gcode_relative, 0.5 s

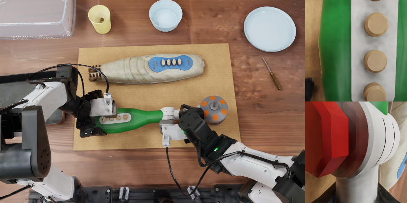R 254 -75 56, 71 23 -67, 66 13 74, 31. L 244 184 29, -9 -46 -88, -99 -3 12, 96. Camera 14 20 917, 31 0 -95, -2 -100 -1

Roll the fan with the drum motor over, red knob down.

T1 G91 G1 X2.7 Y0.1 Z1.6 A-0.7 B10.0 C-1.2 S55.8
T2 G91 G1 X-5.2 Y0.2 Z-1.0 A-0.4 B2.8 C-0.3 S50.8
